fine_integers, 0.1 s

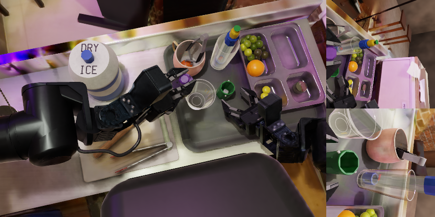R 310 -230 58, 81 30 -50, 34 -94 0, 61. L 329 -69 266, 39 -82 -42, -92 -38 -10, 22. Camera 152 15 821, 22 -4 -98, -20 -98 0
31020,-22999,5776,-25402,-4426,-14664,6142,32879,-6947,26626,18549,-13225,12761,2190

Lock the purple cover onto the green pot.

32012,-22533,4875,-25403,-4452,-14636,6004,32887,-6949,26632,18540,-13220,12758,523
